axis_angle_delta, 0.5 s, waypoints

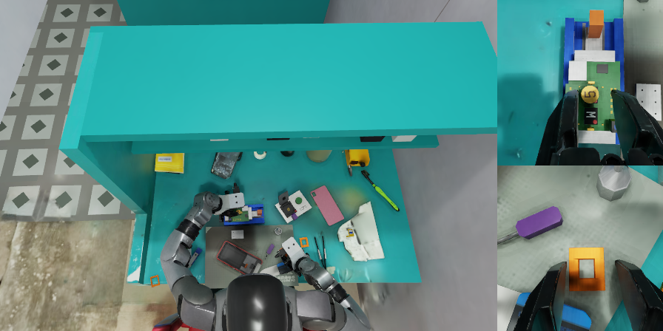R 178 -127 15, 48 32 -81, 57 -82 1, 38. L 314 45 76, 3 -57 -82, -100 -4 -1, 25. Camera 9 27 1188, 39 -2 -92, -3 -100 1

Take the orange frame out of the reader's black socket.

right position: -0.1 -0.1 2.7; rotation: 0.36 0.43 -0.83 1.8; gripper: 3.9
left position: 0.0 0.0 0.0; rotation: 0.21 -0.79 -0.57 0.1; gripper: 2.4
